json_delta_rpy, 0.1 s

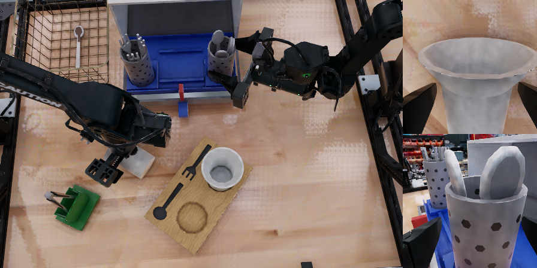R 94 -80 127, 47 87 -12, 88 -48 0, 79. L -87 141 35, -5 4 -100, 81 -58 -6, 79. Camera -312 -15 791, 33 -1 -94, -7 -100 -1

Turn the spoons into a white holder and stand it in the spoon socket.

{"right": {"grip": 0.55}, "left": {"rotation": {"roll": 0.0, "pitch": 0.0, "yaw": 0.2}, "grip": 0.55}}
